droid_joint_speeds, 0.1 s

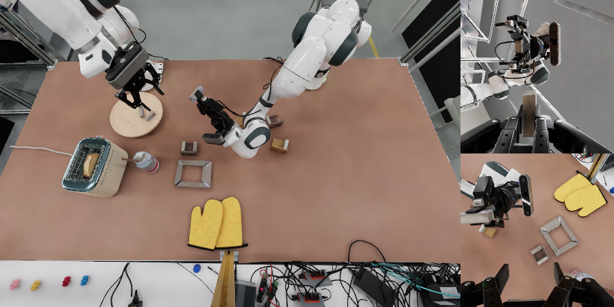R joints 47 -20 -18 -123 9 121 -31, 449 -232 423, 14 35 -93, 85 -53 -7, 69. L joints -38 52 -3 -87 -126 62 43, 410 -94 406, -34 -58 74, 38 63 67, 18. Camera 828 28 931, -35 -1 -94, 0 100 -1

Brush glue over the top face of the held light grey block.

[-0.05, 0.18, -0.15, 0.15, 0.06, -0.16, -0.22, 0.22, 0.00, 0.00, 0.00, 0.00, 0.00, 0.00, 0.00, 1.00]
